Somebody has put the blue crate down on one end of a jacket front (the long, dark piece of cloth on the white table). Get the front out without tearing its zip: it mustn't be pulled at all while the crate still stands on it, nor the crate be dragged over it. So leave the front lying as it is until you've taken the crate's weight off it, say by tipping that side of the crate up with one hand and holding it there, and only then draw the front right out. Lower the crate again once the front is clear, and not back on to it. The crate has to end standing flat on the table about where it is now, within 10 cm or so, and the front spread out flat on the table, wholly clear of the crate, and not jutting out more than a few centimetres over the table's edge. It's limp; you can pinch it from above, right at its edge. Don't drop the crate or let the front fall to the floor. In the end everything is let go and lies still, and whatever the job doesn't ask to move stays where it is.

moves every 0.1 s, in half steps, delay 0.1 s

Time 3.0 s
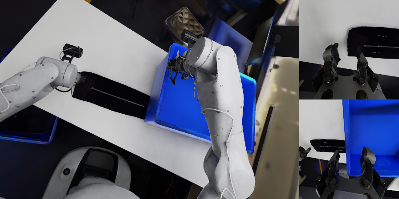C570 R572645311505597524597502475066e585598221 L473697311507597525598498479051e407646247

R494510507 L503504501496498501500
R496510506497502499500 L502506499494498502500e501472513
R491510506496502500500 L501504502e500466515
R493508505 L495502504497498503500
R501500504 L497500503
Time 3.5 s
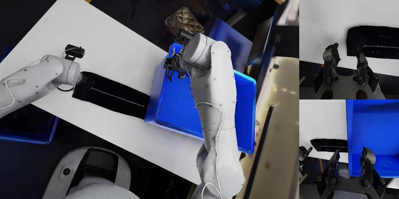C570 R570648313504598520597501474066e579599223 L473699311505598521598500480051e408641250

hold
hold
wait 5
R498530505500500500490
R496558512500500500490
R495560509498500501493
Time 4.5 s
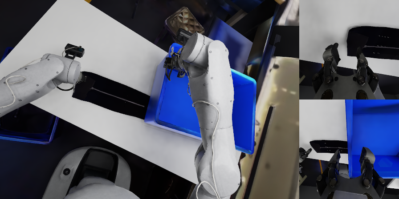C570 R570652314505598521597501474057e577601224 L473699311505598520598500480051e408640250

R497560508499500503493 Le493474503
R498568512499498503494 Le491468504
R499560507 L491496506
R499530503498500501460
R501508502500500500460
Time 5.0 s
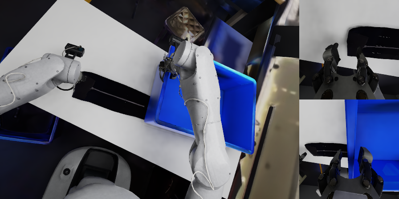C570 R570664316504598520597502475045e578607226 L473698311504598521598500480051e408637251

R501502502502500499462 L499504498
R498502501500500500480
R500502500500502500480
R500502500500502500480
R506486498501500504490 L498510501
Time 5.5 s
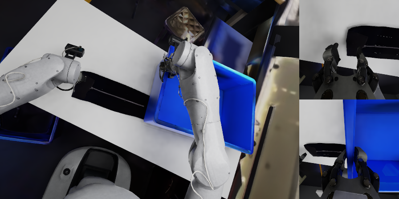C570 R570664316504598521597501475021e578607226 L473699311505598520598500480051e407637251

R514468497501500508490 L494522502502502499500
R523452497503500512490e513474490 L493528499
R525446498504502511490 L494526496e496490500
R529450501505502507490 L499520498e497484503
R522466502 L496512501
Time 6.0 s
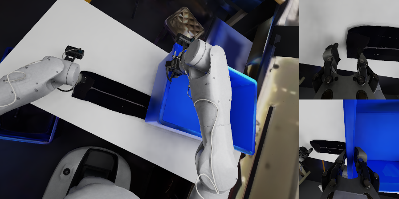C570 R573657315496598521596509475021e580604224 L473703311506598521598499479051e406637250

R518472501503502503490 L498508501
R515472500501502504490 L500510500
R515472500501502504490 L499512498497502499500
R512478502503502503490 L500512496
R507482501 L501510497
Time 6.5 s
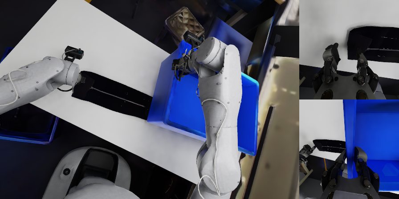C570 R576652315493597522596512475021e581602224 L472705311505598521598499479051e406636251

R509480501503500503490 L504508499e499488503
R509480501 L503508497e500486504
R510480503501500504490 L498504501
R508484503 L498504501
R503492503e497490497
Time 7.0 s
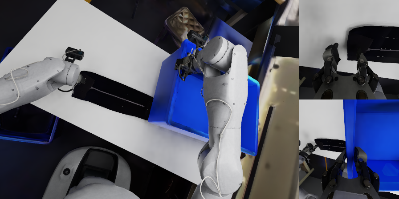C570 R578649314491597522596515475021e581602224 L472707311506598520598499479051e406635251

R499496503e502488495
R505494502
R505492502e505492496
R505492502e507492495
R503494503
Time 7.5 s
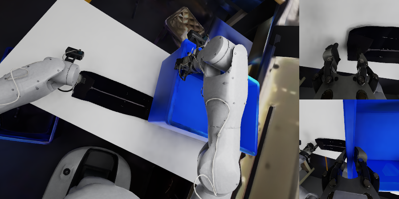C570 R578649314490597522596515475021e580601224 L472707311506598520598499479051e406635251

R501496502
Re507494495
hold
hold
hold
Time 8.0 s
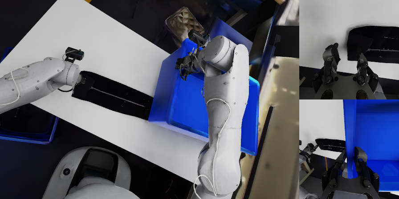C570 R578648315491597522596515475021e580601224 L472707311506598520598499479051e406635251

L498504501
L496510501
L496512501
L496512501
L499514503
L499512503
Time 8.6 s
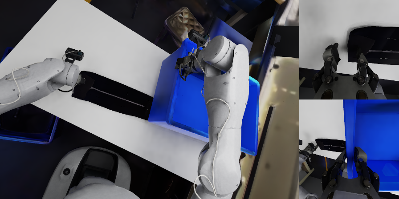C570 R578648315491597523596515475021e580601224 L472710312506598520598499479051e407636251

L498512501
L498512501
L498512501
L498512501501500502500
L498514501
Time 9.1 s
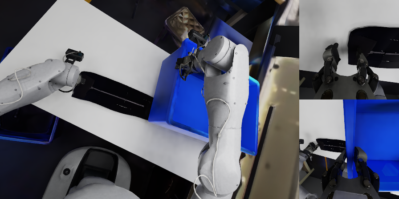C570 R578648315491597523596515475021e580601224 L471712312506598520598499479051e407637251

L498512501
L498512501
L498516501
L500500500
L500500500
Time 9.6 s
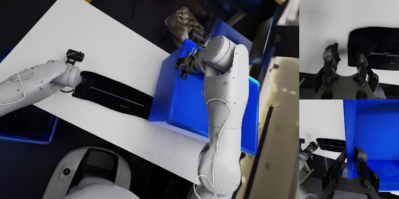C570 R578648315491597523596515475021e580601224 L472714313505598521598499479051e408638251

hold
hold
L497502499500500500460
L497502499500500500460
L496502500500500500461
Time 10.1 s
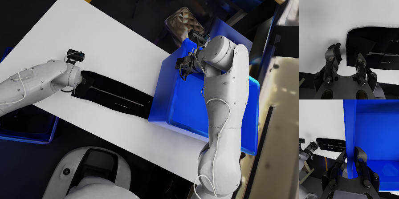C570 R578648315491597523596515475021e580601224 L472714313506598521598499479031e408638251

L497504497500500500479
L497502499500500500493
L497500499500500500493
L498500501500500500493
L471492509
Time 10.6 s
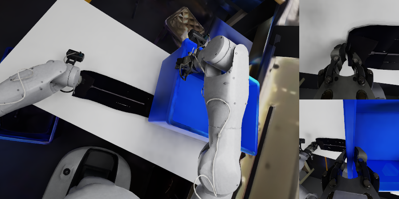C570 R578648315491597523596515475021e580601224 L472714313506598521598499479009e406637250

L447484517
L430480524
L431482528
L429486528
L429488528
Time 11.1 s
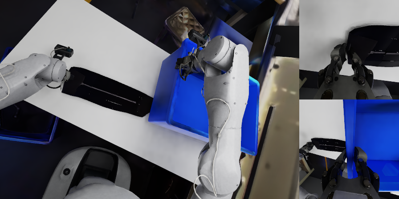C570 R578648315491597523596515475021e580601224 L458712316506598521597499478009e402635247

L429492528
L428494529
L427496527
L429498526
L429498526
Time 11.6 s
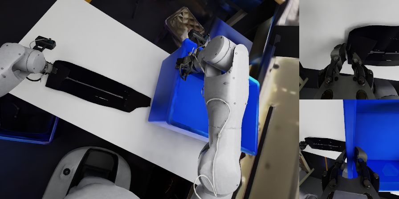C570 R578648315491597523596515475021e580601224 L441711322506598521597499478009e397632244

L434498524
L455498516
L467500513
L469502515
L467502513
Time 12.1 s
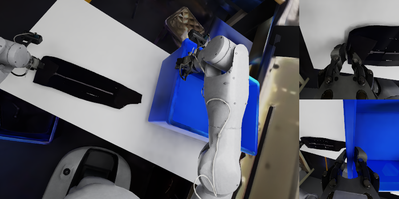C570 R578648315491597523596515475021e580601224 L429712326506598521598499478009e395632242

L472502511
L478500509
L482500509
L484500509
L486500508
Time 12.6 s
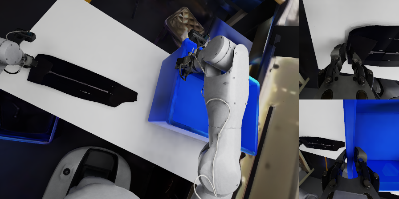C570 R578648315491597523596515475021e580601224 L423712328505598521598499478009e395632242

L486500508
L488500507
L494498507
L500498504
L503498503
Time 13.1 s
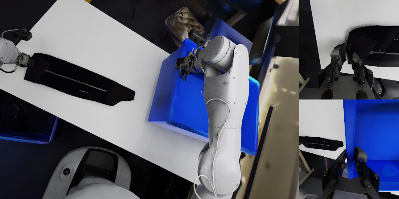C570 R578648315491597523596515475021e580601224 L420713329505598521598499479009e395632242

L503498503
L503498503
L503498503
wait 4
R488522503500500496490 L489496504500500500528
R476546505500500489490 L477492507500500500528
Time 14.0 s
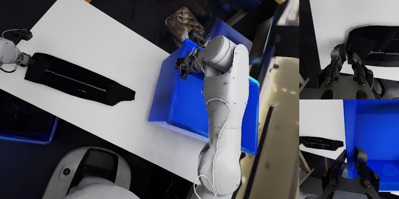C570 R578648315491597523596515475021e580601224 L420712329506598521598499478011e395631242

R469560504497500486490 L477462507500500500528
R471562503496500484490 L484436504500500500512
R473560502497498486490 L484424509503500501512
R477554501496498489490 L480426510503500501508
R486538502496500491490 L470432512502500499507
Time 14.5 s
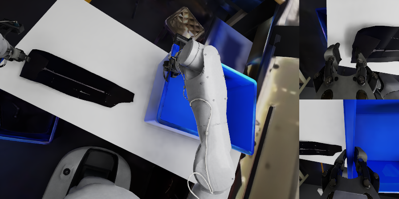C570 R571661316502598522597504474021e578603225 L415701330505598521598499478045e394628242

R489528500498500494490 L461434516
R496514500499500496530 L470462510
R500508500499500498530 L487484505
R500504500499500498525
R501506497499500498507
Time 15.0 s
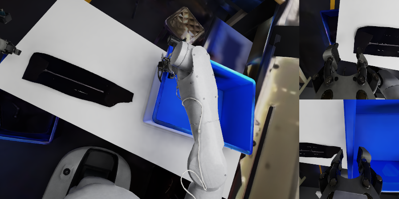C570 R569665317505598521597501474049e576605226 L410691333506597522598499478050e394626242

R501506497
R501506497
R501504497
R499474492498500501510
R497444486498500501510
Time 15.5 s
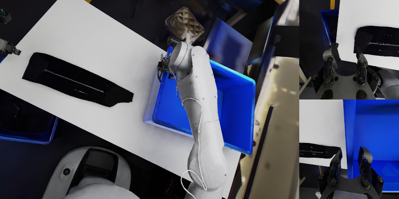C570 R569665316506598520597500474051e576604226 L410691332506597521598499478050e394625242

R496428489502500499507
R498450494
R497462493501500502506
R497464493501500502506
R496462495
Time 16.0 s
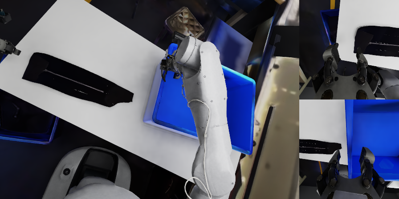C570 R569653314506598520597500474063e575599224 L410691332506597521598499478050e394625242

R496470495
R496476495e487482494
R495480498e485482495 Le501486502
R504480500 Le501486502
R500482500
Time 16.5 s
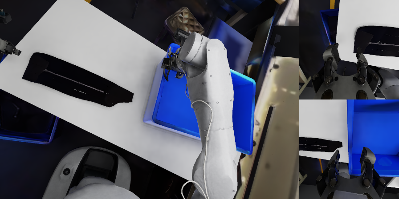C570 R568647312505598520597500474065e574595223 L410691332506598521598499478050e394624242

R497484497
R497486497 L501504497
R497488497
R497494499
R497496499
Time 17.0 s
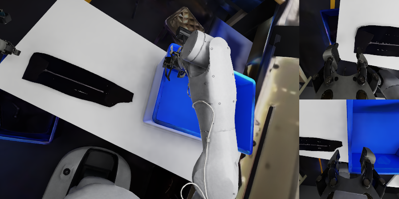C570 R568644312505598521597500474065e574593222 L410692332506598521598499478050e394624242

hold
hold
hold
hold
hold
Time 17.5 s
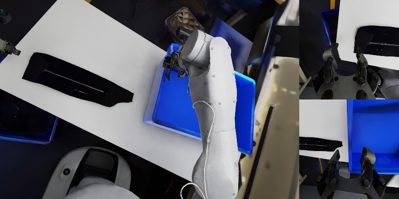C570 R568644312505598521597500474065e573593222 L410691332506598521598499478050e394624242

hold
hold
hold
hold
hold
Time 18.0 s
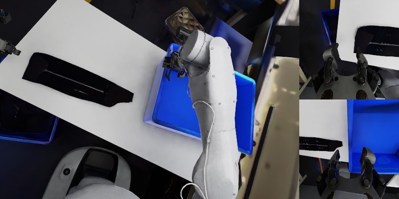C570 R568644312505598521597500474065e573593222 L410691332506598521598499478050e394624242

hold
hold
hold
hold
hold
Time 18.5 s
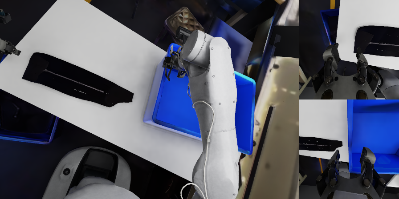C570 R568644312505598521597500474065e573593222 L410691332506598521598499478050e394624242

done
